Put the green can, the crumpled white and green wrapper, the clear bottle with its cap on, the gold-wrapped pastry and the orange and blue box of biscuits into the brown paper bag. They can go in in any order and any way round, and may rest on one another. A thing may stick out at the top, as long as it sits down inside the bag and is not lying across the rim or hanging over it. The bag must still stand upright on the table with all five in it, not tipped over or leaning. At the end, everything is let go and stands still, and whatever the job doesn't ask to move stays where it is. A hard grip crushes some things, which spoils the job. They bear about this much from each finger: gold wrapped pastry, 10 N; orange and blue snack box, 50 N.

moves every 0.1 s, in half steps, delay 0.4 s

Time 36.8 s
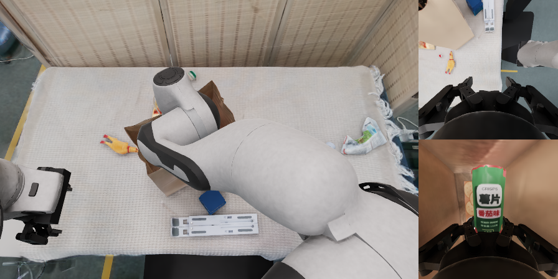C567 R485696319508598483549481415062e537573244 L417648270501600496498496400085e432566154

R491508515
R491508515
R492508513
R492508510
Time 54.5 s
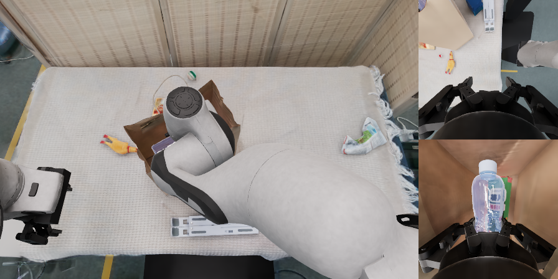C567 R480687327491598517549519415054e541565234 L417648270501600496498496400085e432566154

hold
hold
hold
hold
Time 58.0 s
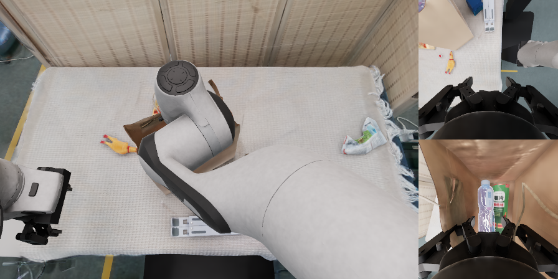C567 R481661329493598517547518414066e543560225 L417648270501600496498496400085e432566154

R654468511484494501500
R668496504489494505500
R671508495492494506519
R672512485493494507519
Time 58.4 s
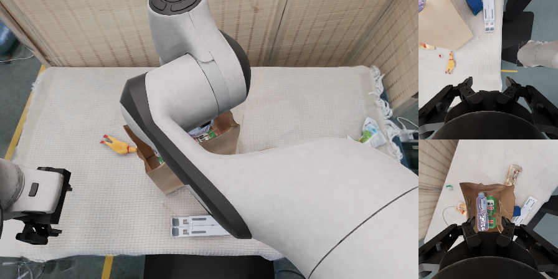C567 R495637329502600505547504412066e547557219 L417648270501600496498496400085e432566154

R669522480494494506516
R666532479497494507507
R660552481497494507500
R654568487500494507500
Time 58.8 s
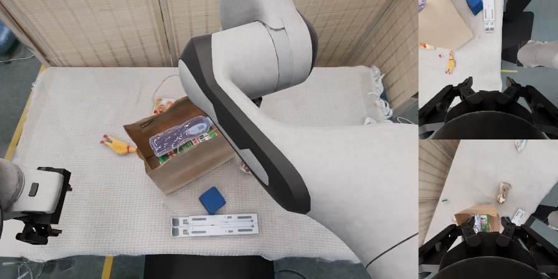C567 R523635333503600502546500411077e551556217 L417648270501600496498496400085e432566154

R646586492500494507500
R643598494501494509500
R639604499503494508500
R639608504503494508500
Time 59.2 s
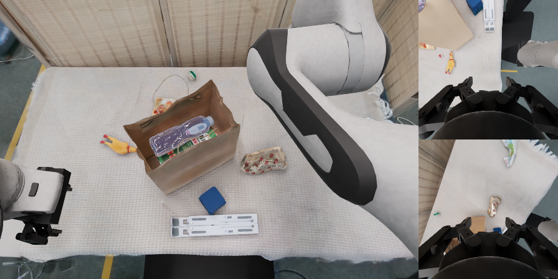C567 R552640332503600499545498411084e556555214 L417648270501600496498496400085e432566154

R641610507502494506500
R641610510502494506500
R642610512502494506500
R643610513502496506500
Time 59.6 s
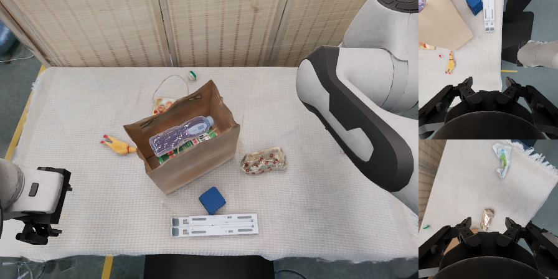C567 R576652330503600499545498411084e560556217 L417648270501600496498496400085e432566154

R645608517502496506500
R649606522503496505500
R639616526503494505500
R629628528503494505500
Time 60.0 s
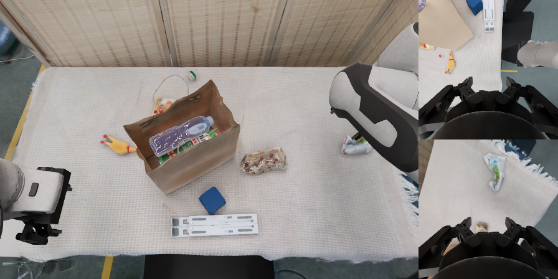C567 R600667329503600499545498411084e565559225 L417648270501600496498496400085e432566154

R585630528503494505500
R548626528503494505500
R516588528503494505500
R500552526503494505500
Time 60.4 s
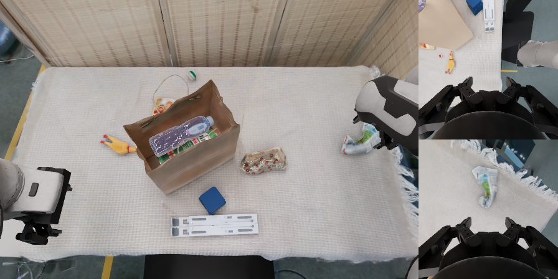C567 R622682329502600499544498410084e572565234 L417648270501600496498496400085e432566154

R497522524505494504500
R495508522505496504500
R495506518505496504500
R493510514503496505500
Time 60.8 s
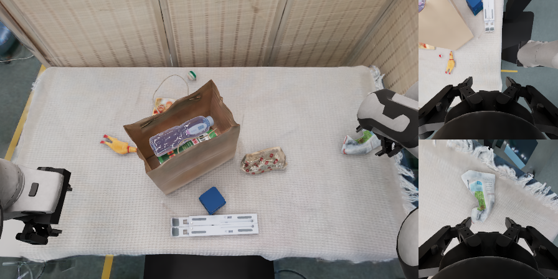C567 R629697330502600498544497410084e577572242 L417648270501600496498496400085e432566154

R495512511503496505500
R497512507
R501510504
R504506502
